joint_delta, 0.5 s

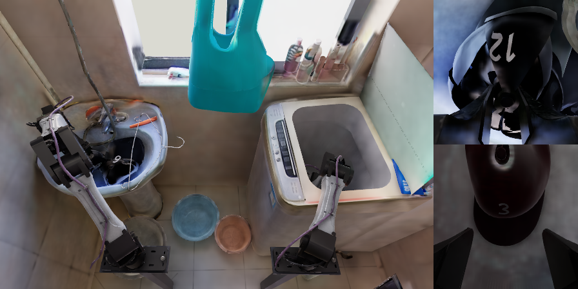R joints -25 180 83 33 -16 -29, 372 -411 426, 51 7 -86, 13 -99 0, 87. L joints 37 137 110 -52 -3 -16, 375 552 780, 12 15 -98, 80 -60 1, 29. Camera -160 24 1664, 57 -1 -82, 1 -100 1

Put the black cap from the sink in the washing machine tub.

R501419432487501505501 L507481513455503502471
